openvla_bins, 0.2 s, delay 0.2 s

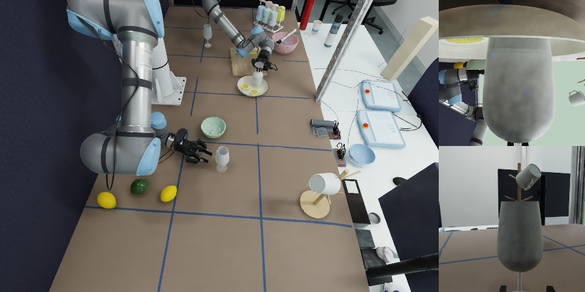R -55 56 1111, 91 41 -12, -41 75 -52, 44. L 246 -479 1403, -33 76 -56, 95 26 -20, 11. Camera 1004, 1 -57 -82

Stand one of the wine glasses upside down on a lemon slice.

128 128 128 128 128 128 128 128 128 128 128 128 128 91
